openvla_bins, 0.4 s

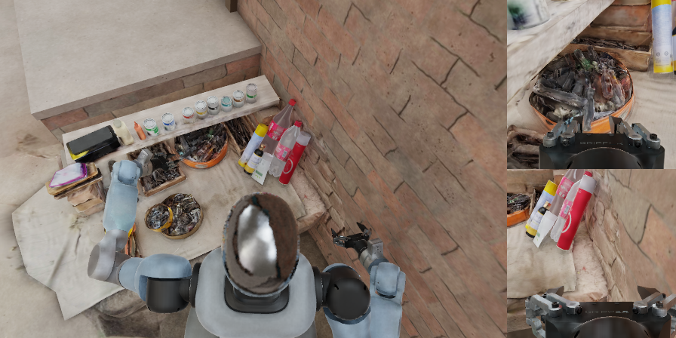R 350 219 1202, -19 -38 91, 97 -20 12, 104. L -357 -52 1440, 45 -22 87, 73 65 -21, 37. Camera 1375, 2 -51 -86

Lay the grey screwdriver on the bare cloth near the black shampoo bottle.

128 128 128 128 128 128 255 132 119 151 129 129 137 81
